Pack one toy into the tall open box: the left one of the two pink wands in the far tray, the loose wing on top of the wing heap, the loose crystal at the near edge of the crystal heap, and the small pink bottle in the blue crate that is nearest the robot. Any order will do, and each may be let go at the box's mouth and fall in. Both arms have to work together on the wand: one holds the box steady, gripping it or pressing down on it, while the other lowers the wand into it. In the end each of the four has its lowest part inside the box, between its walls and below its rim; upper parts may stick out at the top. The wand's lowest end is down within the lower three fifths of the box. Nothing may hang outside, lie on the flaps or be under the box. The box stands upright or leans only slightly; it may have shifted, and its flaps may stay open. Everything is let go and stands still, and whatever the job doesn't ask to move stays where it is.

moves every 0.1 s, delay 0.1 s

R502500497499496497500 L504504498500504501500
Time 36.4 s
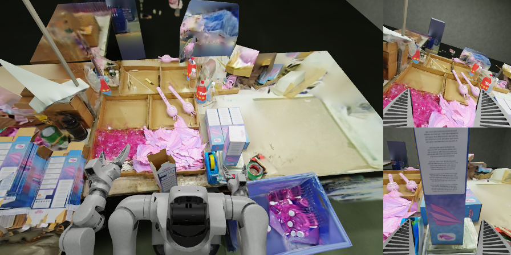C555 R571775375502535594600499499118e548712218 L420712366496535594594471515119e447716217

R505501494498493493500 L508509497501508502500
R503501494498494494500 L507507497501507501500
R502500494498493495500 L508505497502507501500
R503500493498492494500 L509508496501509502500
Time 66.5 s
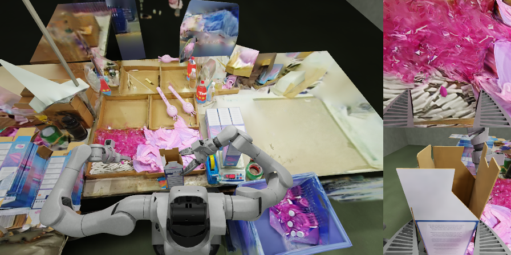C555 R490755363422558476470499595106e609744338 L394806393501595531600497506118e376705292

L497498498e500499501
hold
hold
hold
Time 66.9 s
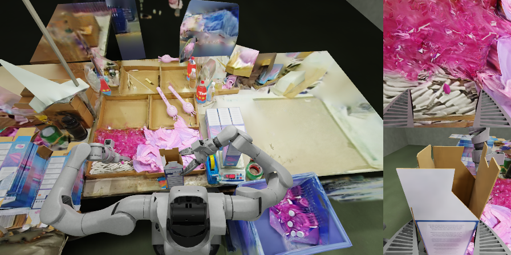C555 R490755363422558476470499595106e609744338 L394805393501595530600497505118e376705293

hold
hold
hold
L501503500500499500493
L501506501500499501493
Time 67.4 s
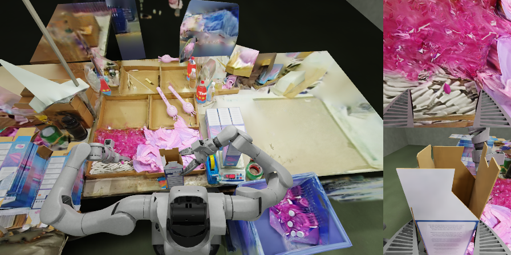C555 R490755363422558476470499595106e609744338 L393806392501595530600498505116e376705293

L501507502500499501485
L502507503500499500485
L502507503500499500485
L501506504500499501485e500493505
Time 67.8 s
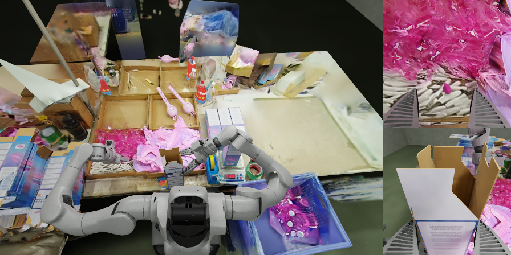C555 R490755363422558476470499595106e609744338 L394809393500596529600499506093e376704294

L500506504500498501485e500493505
L500508502500498501485
L501508501500499500485
L501507502499499500485
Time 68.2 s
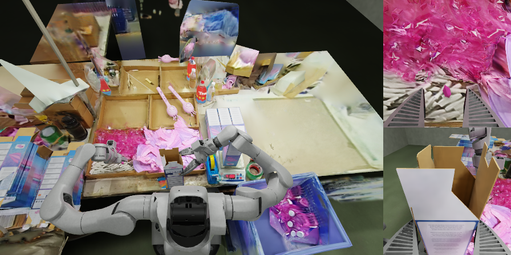C555 R490755363422558476470499595105e609744338 L394811394498596529600500507067e376702296

L502506503499499500485
L501505504500498501485
L502505504501498500485e500505502
L503506503500499500486e500506502
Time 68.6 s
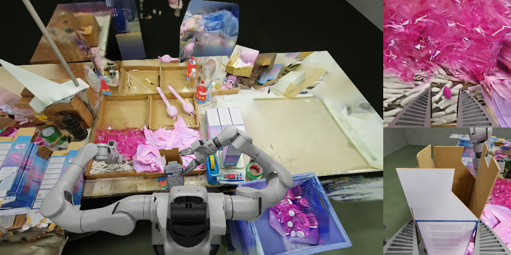C555 R490755363422558476470499595105e609744338 L394815394497596528600501509042e376702298

L502503505501499500492
L501501506
L501503504
L502504503
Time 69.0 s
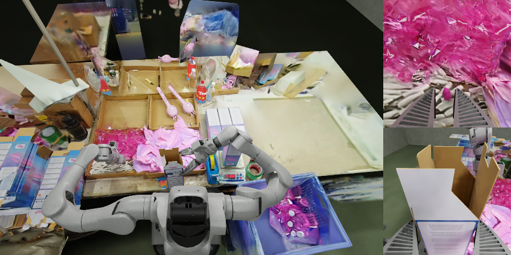C555 R490755363422558476470499595105e609744338 L394816395496596528600501510034e376704299

L501501503501500500493
L500499502500500500493e500506500
L501499502500500500485
L502498503501500499485
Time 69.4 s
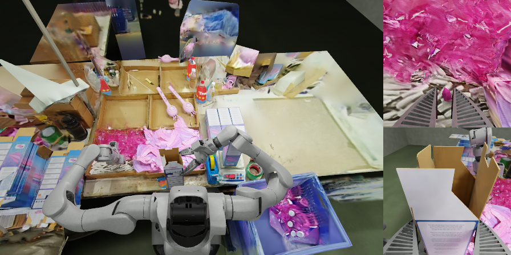C555 R490755363422558476470499595105e609744338 L394817395496596528600502510020e376705299

L502500501501500499487
L501502498500500500490
L501500499500500500494
L501500500500500500494
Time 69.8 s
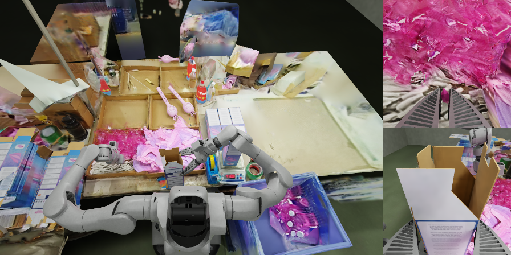C555 R490755363422558476470499595105e609744338 L394817396496596529599501510015e376705299

L501494500500500500494
L501488500
L500485500
L500486498
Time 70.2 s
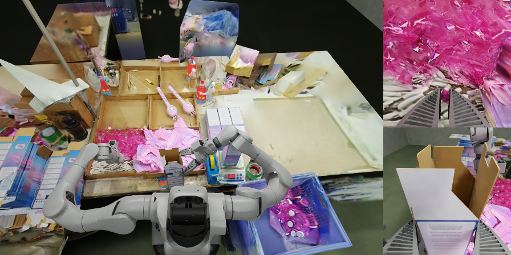C555 R490755363422558476470499595105e609744338 L394813396496596529599501510015e376705298

L500487498500500500490
L499493499
hold
hold
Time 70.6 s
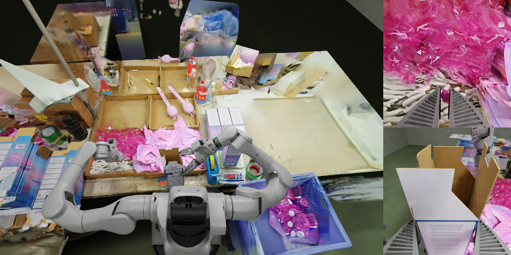C555 R490755363422558476470499595105e609744338 L394809396496596529599501510015e376704297

hold
L502499501501501499490e500502498
L507495505502502498490e500502497
L514490511504502496490e500501497
L522483519507504495490e500500496
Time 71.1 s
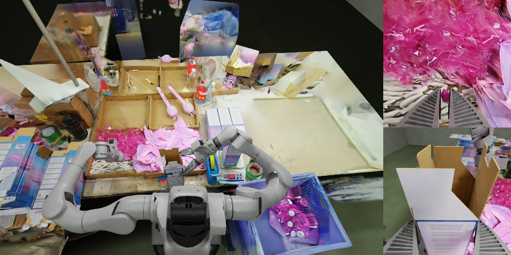C555 R490755363422558476470499595105e609744338 L398807397500595532600497508015e376705297

L529477524509505493490e500500495
L536472526511506491490e500501494
L541465528513508491490e499501492
L547459526514509490490e500501492
